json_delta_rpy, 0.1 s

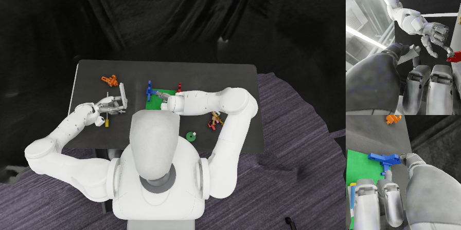R 454 18 127, 41 86 -31, 3 33 94, 34, tips -40 -78 198, -37 -119 196, -17 -77 100, 3 -78 93, 23 -84 83. L 370 192 198, -32 -93 20, 78 -38 -50, 18, tips -42 81 195, -41 107 195, -20 75 101, 1 77 96, 18 80 85. Camera -9 -42 1240, 30 -2 -95, -2 -100 1

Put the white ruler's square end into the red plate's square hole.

{"right": {"position": {"x": -0.8, "y": 0.6, "z": 1.6}, "rotation": {"roll": -0.2, "pitch": -0.1, "yaw": 0.6}, "grip": 0.38}, "left": {"position": {"x": -0.2, "y": -0.4, "z": 0.1}, "grip": 0.00}}
